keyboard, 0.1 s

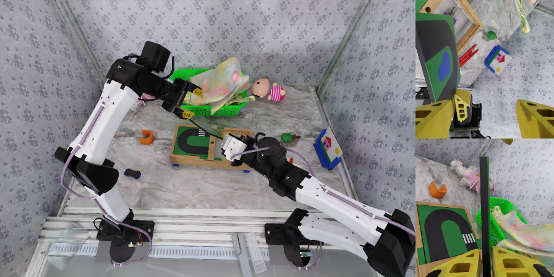R 46 614 412, -70 19 69, 46 -62 64, 6. L -41 523 481, 71 68 16, 46 -64 61, 53. Camera 869, -1 83 56, 100 1 0

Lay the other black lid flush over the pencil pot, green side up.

R> x6
